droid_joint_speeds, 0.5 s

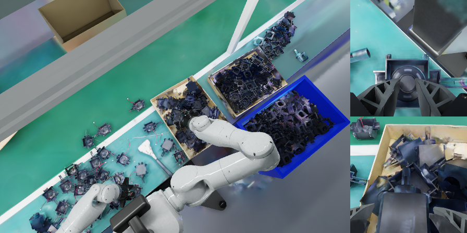R joints -56 28 11 -129 100 4 -7, 297 -405 111, 60 7 -80, 0 -100 -9, 70. L joints 44 -35 -6 -131 10 26 -70, 137 49 38, -30 -29 -91, -71 70 0, 17. Camera 61 -172 1260, 22 -18 -96, -62 -78 0

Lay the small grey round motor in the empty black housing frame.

[-0.02, -0.08, -0.02, 0.05, -0.02, -0.03, -0.02, 0.11, -0.05, -0.01, 0.09, 0.04, -0.02, -0.02, 0.07, 1.00]
